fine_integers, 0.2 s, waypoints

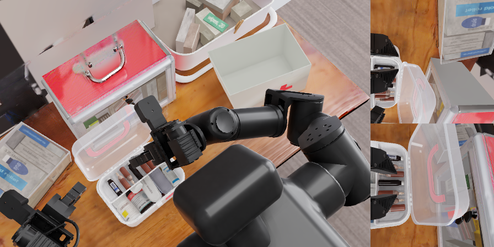R 361 -4 181, 40 26 -88, 2 -96 -28, 38. L 376 182 207, 39 -46 -80, 10 -84 53, 22. Camera -32 158 1305, 32 -25 -91, -62 -79 0
36112,-407,18131,-27993,558,-5887,3779,37647,18223,20717,25514,2787,4881,2169

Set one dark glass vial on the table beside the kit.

35972,298,17947,-28267,337,-6077,4527,37313,18194,20639,25629,2643,4949,2989
